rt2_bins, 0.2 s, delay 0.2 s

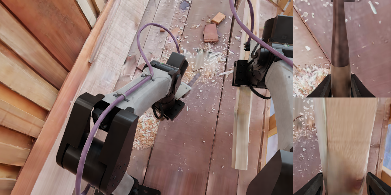R 399 -135 158, 36 3 -93, 10 -100 0, 50. L 277 83 58, -2 0 -100, -43 -90 1, 20. Camera 55 1 723, 36 22 -91, 27 -96 -13

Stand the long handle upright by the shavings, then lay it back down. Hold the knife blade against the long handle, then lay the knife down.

0 130 119 117 128 138 123 233 128 126 127 128 128 128 255
